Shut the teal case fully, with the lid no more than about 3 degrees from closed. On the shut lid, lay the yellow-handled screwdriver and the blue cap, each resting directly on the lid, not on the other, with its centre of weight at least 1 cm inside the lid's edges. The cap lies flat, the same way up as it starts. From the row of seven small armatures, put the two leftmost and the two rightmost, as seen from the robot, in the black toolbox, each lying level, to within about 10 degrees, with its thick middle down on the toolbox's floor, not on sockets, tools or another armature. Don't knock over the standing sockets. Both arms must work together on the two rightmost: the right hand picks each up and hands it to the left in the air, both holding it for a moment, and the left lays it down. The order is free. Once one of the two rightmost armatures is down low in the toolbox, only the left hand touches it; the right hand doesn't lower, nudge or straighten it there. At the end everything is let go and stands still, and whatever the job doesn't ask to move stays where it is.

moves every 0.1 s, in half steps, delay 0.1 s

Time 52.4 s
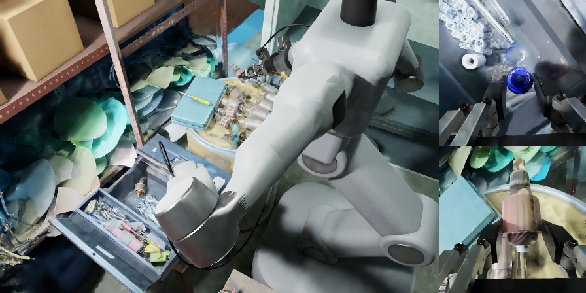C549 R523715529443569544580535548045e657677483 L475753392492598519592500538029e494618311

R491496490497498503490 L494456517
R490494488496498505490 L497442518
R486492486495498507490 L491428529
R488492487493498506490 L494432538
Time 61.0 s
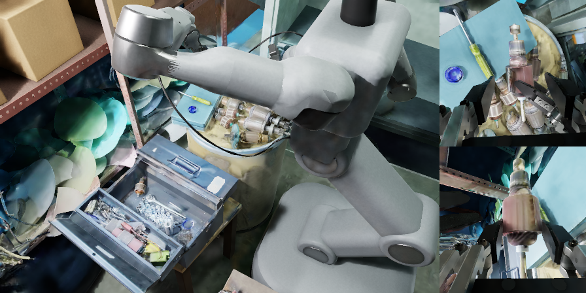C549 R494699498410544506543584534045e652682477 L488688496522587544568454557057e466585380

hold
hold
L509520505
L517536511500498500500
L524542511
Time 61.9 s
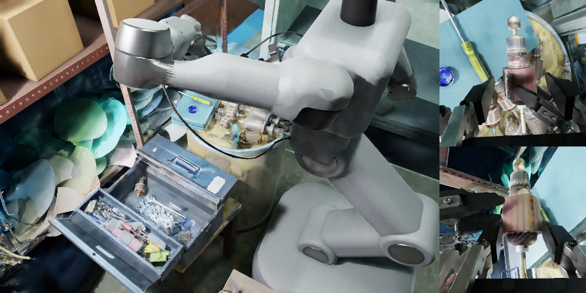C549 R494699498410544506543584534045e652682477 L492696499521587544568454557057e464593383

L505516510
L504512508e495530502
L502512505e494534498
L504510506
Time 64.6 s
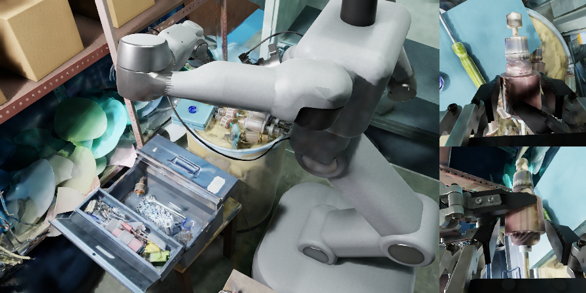C549 R494698498410543506542584534055e652682477 L493701502522587544568454557044e462602384

R501506503
R523496500 L490498492
R545484500 L480498484
R537494503502502494500 L461502468
R521508508505502493500 L450504458e498514448
R514514509505502493500 L452506446499504502490e499514440
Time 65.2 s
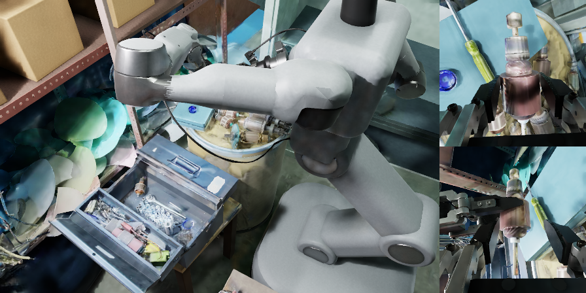C549 R500696498411544506544583535055e657678477 L488701497522587544568454557044e462603380

R515516512505502491500 L467508441501506503490
R513514511505502491500 L481508435500510504490
R513512511505502491500 L492512429500512506490
R514514509505502491500 L496510430500512506490
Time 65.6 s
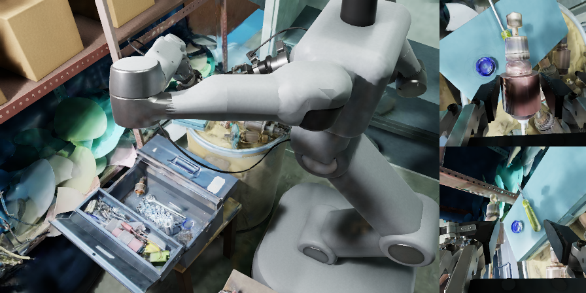C549 R502698499413548509547580537055e658677477 L481703486522588543571456554044e463604369

R514514509505502493500 L499508429500512506490e512474449
R512514509505502493500 L496508430500512506490e516468452
R514514509505502491500 L493508427500512506490
R514514509505502491500 L493510427500512506490
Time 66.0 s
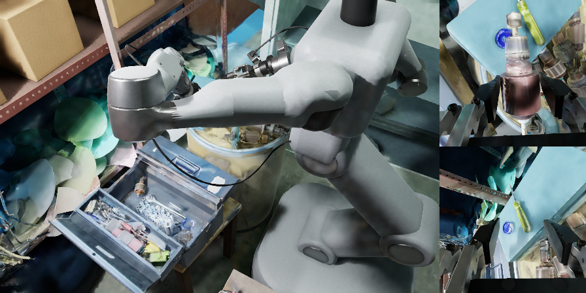C549 R504700501415552512552576539055e658677478 L480705470521589541579459547044e466601356

R512514507505502491500 L497508428500512506490e521480450
R512514507503502491500 L496508430500512504490e520474456
R511512506503502492500 L492508429500512506490
R510512508505502493500 L491510426498512506490
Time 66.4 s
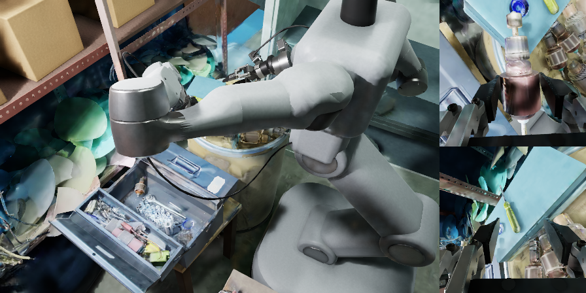C549 R506702503418556515556572541055e658677478 L479707458521589540584462540044e469598347

R512514509505502493500 L496508430500512506490
R512512507505502493500 L493508431500512506490
R514514507505502491500 L497510428500512504490e529480457
R512514507505502491500 L492510429500510506490
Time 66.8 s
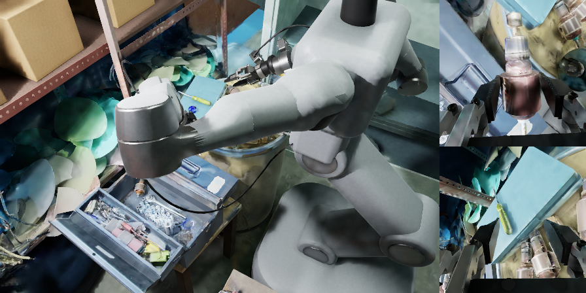C549 R508704505421559518560568542055e658677478 L477710441521590538589467531044e475597334

R512514507505500493500 L492510429498510506490
R512512507503500492500 L496508430500512506490
R514514509505502491500e496504492 L494508430500512506490
R511512510505502491500e496504492 L496508430500510504490e535486462
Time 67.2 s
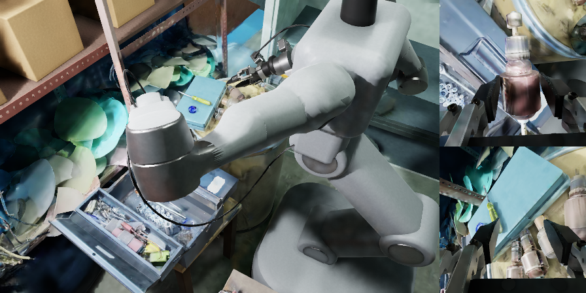C549 R511706506424562521564563544055e658676479 L475712426520591535593471523044e482597325

R512512509503502492500 L493508431500510504490e537484465
R510510508505502493500 L492514431500510506490
R512512509505502493500 L491518433500508506490
R512512507505502493500 L493528438500506504490
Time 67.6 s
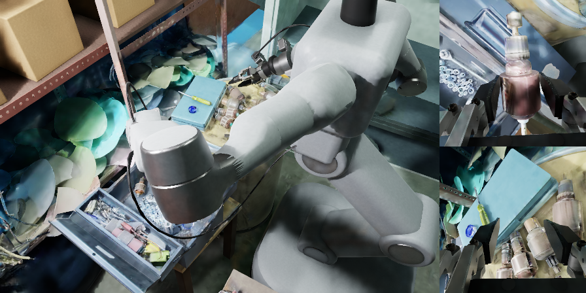C549 R513708508428565524567559545055e658677478 L474715412519592534596475515044e490596317

R514514509505502491500 L491536443501506503490e519502484
R512514507503502491500 L493546449e505494498
R512512509505502493500 L492554448
R510510508505502493500 L497560456
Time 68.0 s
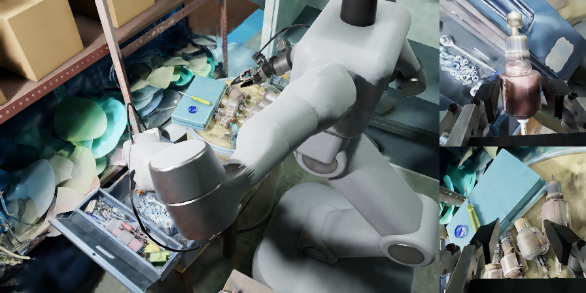C549 R515710510431568527571554546055e657677479 L472723401518592534597477511044e494598313

R513514505505502491500 L500566460
R512512507505502493500 L501570468
R512514507503502492500 L499572474
R514514509505502491500 L503572486
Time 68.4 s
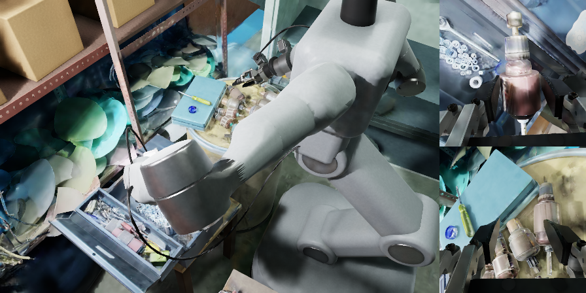C549 R517711511435570530574549547055e657678479 L471736395518592534597477511044e490600316

R512512509505502491500 L503576492
R512514507505502491500 L506576496
R512514509505502493500 L506576496e465540536
R512516507503502492500 L510574502e471546532
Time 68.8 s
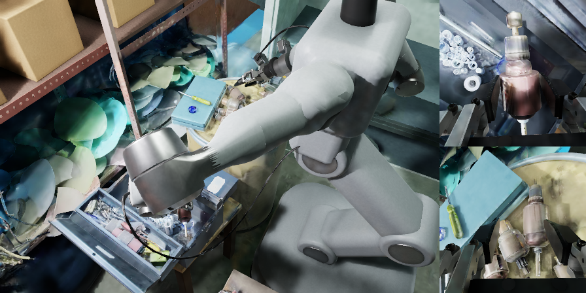C549 R519713513439571534577543547055e656678479 L471750394518592534597477511044e481604325

R514518509505502491500 L514572507
R512514509505500493500 L522564510
R511514506503500492500 L523552508
R512512507503502492500 L521542508
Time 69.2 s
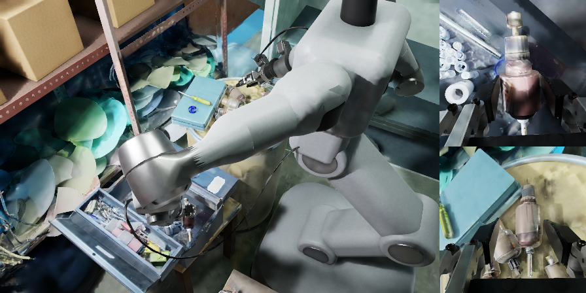C549 R521715514442573536579539548055e656678480 L474764396518592534597477512044e475613332

R507508505 L511524504
R506510502 L511518504
R505510504501502496500e500498513 L508520507
R507510505e500500513 L512520509e499520504
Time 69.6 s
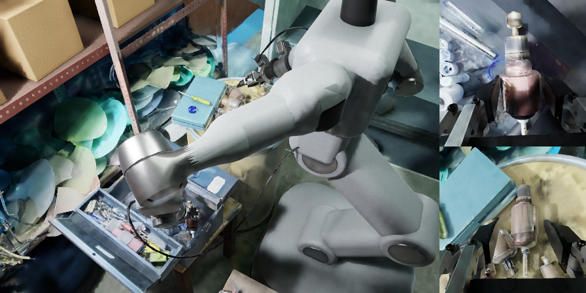C549 R522715515444574538580537548055e656679480 L476769397518592534597477512044e473617335

R504508501 L509516503e503518499
R506508502501500496500 L508512503
R506510502 L506512502
R506508502 L505512504
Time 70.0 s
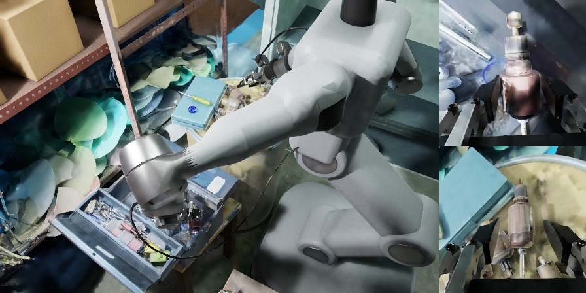C549 R522716515445574538580535548055e656678482 L478772398518592534596476512044e473620336

R505508504 L505512504
R505508504 L506510502
R507508505 L506506502
R506508502
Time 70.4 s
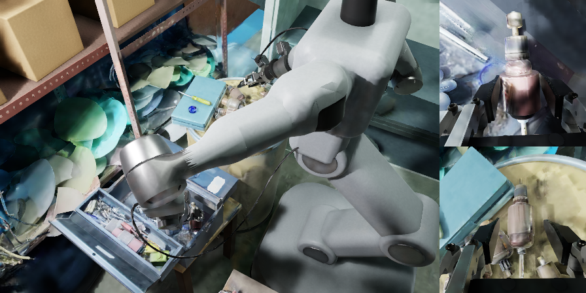C549 R522716515445574538580535548055e656678482 L479774399518592534597477512044e473621338

R506506502
R506506502
R506506502
R506506502
R503506503
R503504503
R501504503
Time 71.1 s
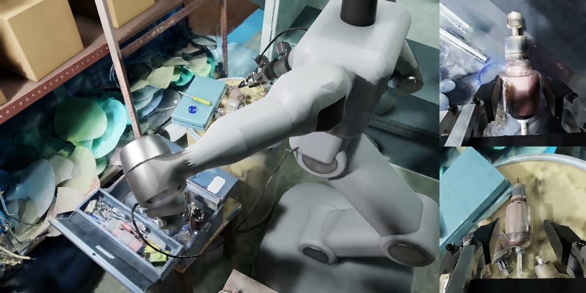C549 R523717515445574538580535548055e656678482 L479774399518592534597477511044e473621338

hold
hold
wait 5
R497506501 L500500500500500500514
R496512500 L500500500500500500509
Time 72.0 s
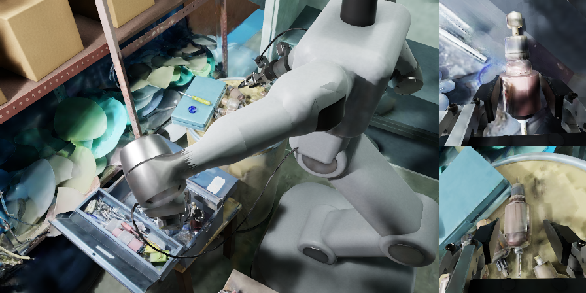C549 R523717516445574538581534548055e656678482 L479774399518592534597477511044e473621338

R494516500 L500500500500500500507
R492516497
R494516498 L487474489
R495514496 L475448482
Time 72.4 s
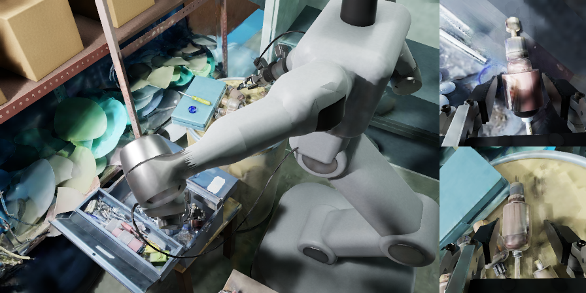C549 R522720516446574539581534548055e655679482 L479774399518592534597477511051e473621338

R495512496 L470452484
R495510496 L474450488
R494512498 L477440483
R494510498 L475444487e535474451
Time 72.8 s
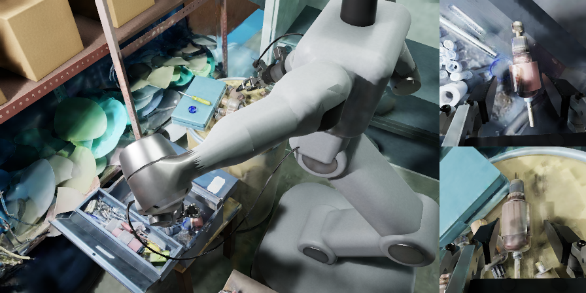C549 R521722516446574539581534548055e655679482 L475765396519592533596476511051e476614332

R494510498 L485442494e541480447
R494510498 L492432497
R495512496 L490428503
R495512496 L492428504
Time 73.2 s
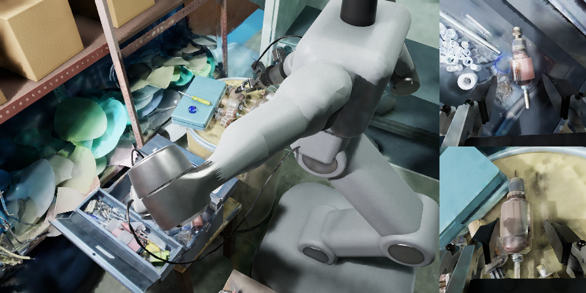C549 R520724516446574539581534548055e654680482 L472752393519592533596476512051e483609321

R495512496 L494426504499498502500
R494510498 L493428508
R494510498 L493428519502492501500e549508459
R494510498 L490430526500486500500e546512464
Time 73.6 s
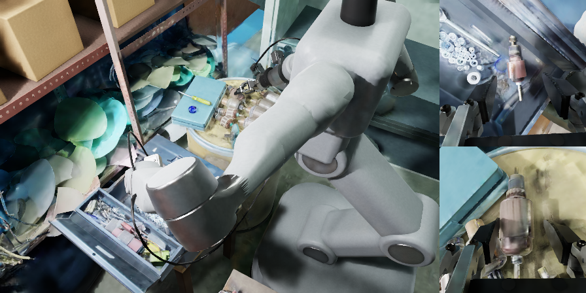C549 R520726516446574539581534548055e653680482 L472738393518593533596476513051e493606312

R495510496 L487434529501486503500
R497508497 L490456522501492503500
R497506497 L493468519500492500500
R497506497 L493470519500490500500
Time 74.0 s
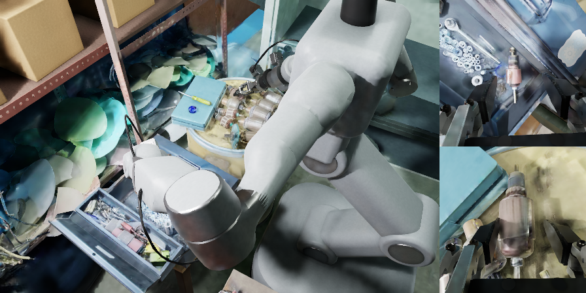C549 R519728517446574539581534548055e652681482 L470726397516593534595476521051e500608307

R497506497 L491470518499490502500
R499506497 L495476513499492502500
R499504497 L495480507497496501500
R499504497 L496484505498496499500
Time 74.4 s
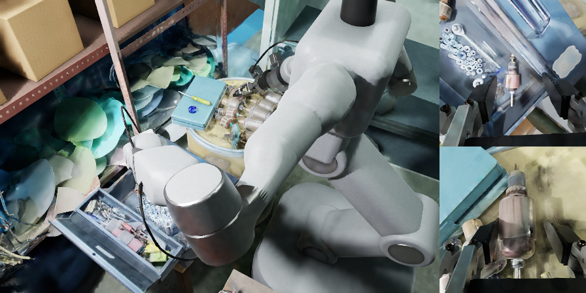C549 R518728517445574539581534548055e652681482 L469721401513593534593477528051e499605307

R499504497 L494488504
R500504496 L497490503500496500500
R500504496 L498490506
R499504497 L499490504500496500500e492474510
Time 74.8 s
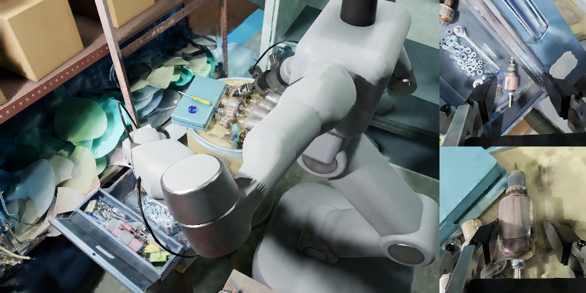C549 R518729517445574539581534548055e652681482 L469718402513593534592476531051e498601309

R499504497 L497492503e491470514
L496496499
hold
hold
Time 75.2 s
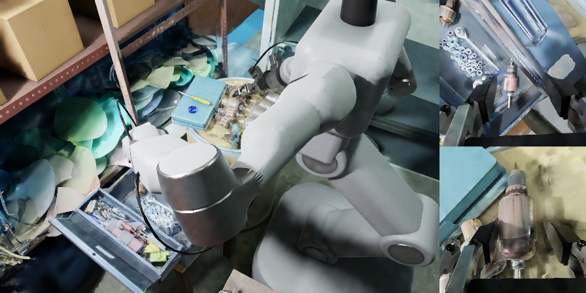C549 R518729517445574539581534548055e652681482 L469717403512593535592476532051e497598310

hold
hold
hold
hold
R499498497501500498460 L502490524499494497506
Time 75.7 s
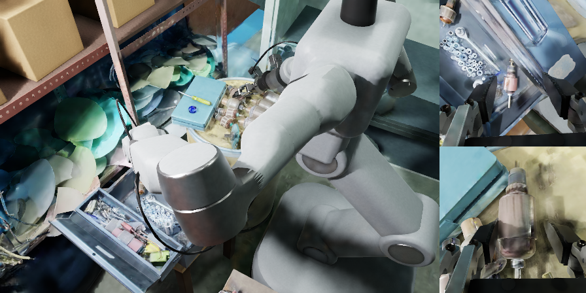C549 R518729516445574539581534548055e652682482 L469717403512593535592476532051e496597311

R497498497501500498460 L505480551500490494506
R502500501501502498460 L509476563500492494500
R502502501500500500460 L507480560498490493500e454450562
R504480518502500501460 L509478561501492492500e454446566
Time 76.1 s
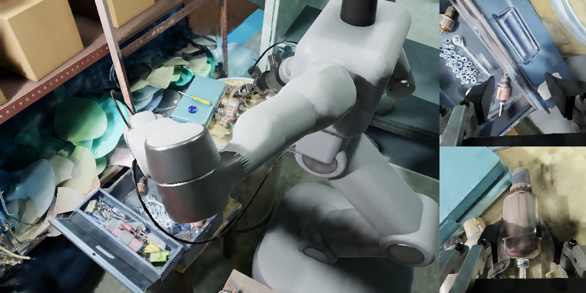C549 R517729516446575539581534548044e651682482 L469713411513593536588473539057e491593316

R508458537 L507480556498492493500
R499430532508502507490 L503482555498490493500
R486414516512504513490 L503480555500492494500
R485436499508502512490 L501488537501494496500e481458553
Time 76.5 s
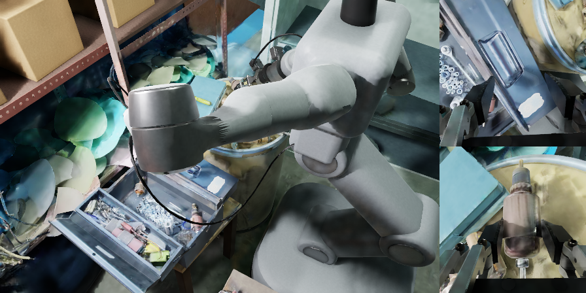C549 R518721521445573542581533548044e651682483 L471708426516592537582467546057e483584329

R473458480498496512490 L502486541501494496500e482450561
R463470463491492512490e489512483 L504482546498490493500
R457470456491490514490e485514482 L501476560500490494500
R457470456490490515490 L502478563500490494500e484466567
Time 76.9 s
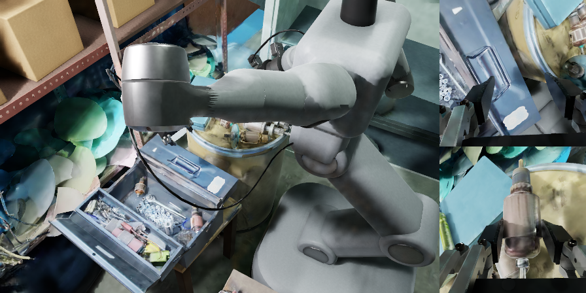C549 R513715515439570538577540549044e650683482 L471704436518590539577463552057e479576341

R458472457488490515490 L504478563500490494500e488460572
R457472454488490515490 L502478558500492494500
R457472456489490513490 L501476560500490494500
R457472454489490513490 L502478563500490494500
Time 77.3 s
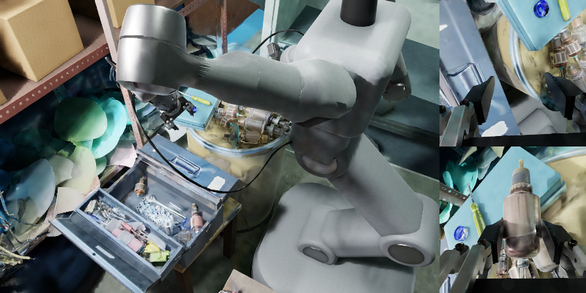C549 R506711506431567528570551551044e648685480 L472699449519589541570458557057e477570353

R457472456491492514490 L507480562500492494500e496480558
R457476454489490513490 L509482563500492494500e496480558
R457476454488490515490 L509482563501494496500
R460476458489490513490 L512484564501496498500
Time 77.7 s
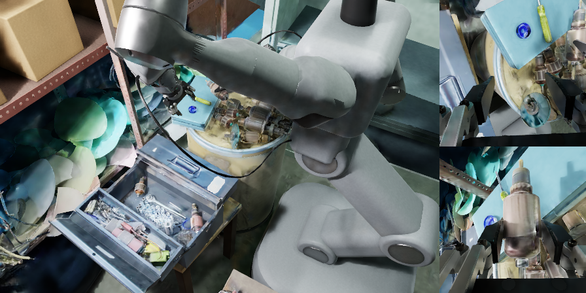C549 R498708497425564519563559550044e644687479 L474695460521588542565455562057e476567363

R476484474493494508490e490504515 L510492538
R476482478495496509490e489504517 L511494534501500498500
R474482473495494509490 L510494536
R472482471492492510490 L513494539e492512516
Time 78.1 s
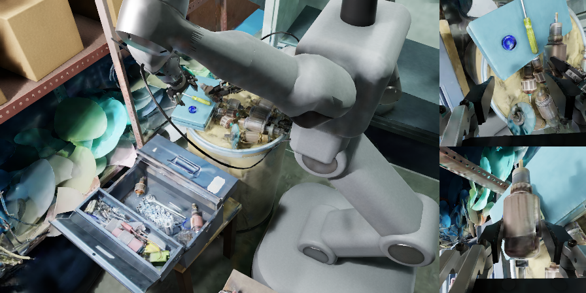C549 R492706490420559511556567549044e642688481 L476692470521588543562454563057e475566371

R482486485495496507490 L506496524e489516500
R487488489498498506490 L509498521
R486484486498498506490 L509498521
R484484486496496505490e491504514 L509498521
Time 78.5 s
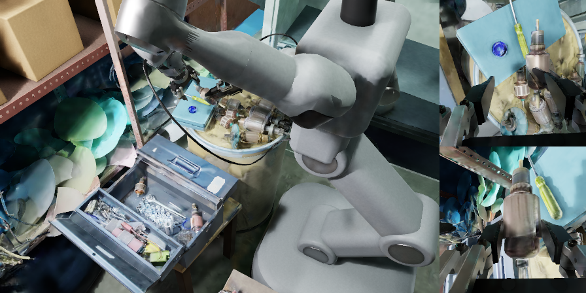C549 R489704487418557506552570549044e640689481 L478691476521588543562454563057e474568373

R487486489496496505490e491502518 L506498517e492514499
R489488494 L505500515e489520494
R488488491499498504490 L508498514
R488486491 L507498511
